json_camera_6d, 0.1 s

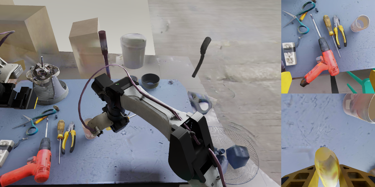R -101 117 759, -17 51 84, -59 -74 33, 23. L -369 30 583, 6 39 92, 100 3 -7, 94. Camera 709, 0 -76 -65
{"right": {"position": [-0.101, 0.117, 0.759], "rotation": [-0.792, 0.439, -0.424, -0.586, -0.740, 0.330], "gripper": 0.023}, "left": {"position": [-0.369, 0.030, 0.583], "rotation": [0.060, -0.919, 0.389, 0.997, 0.034, -0.075], "gripper": 0.094}}

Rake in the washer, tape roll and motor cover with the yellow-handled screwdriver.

{"right": {"position": [-0.105, 0.044, 0.738], "rotation": [-0.853, 0.222, -0.473, -0.358, -0.907, 0.221], "gripper": 0.000}, "left": {"position": [-0.369, 0.030, 0.583], "rotation": [0.060, -0.919, 0.389, 0.997, 0.034, -0.075], "gripper": 0.094}}
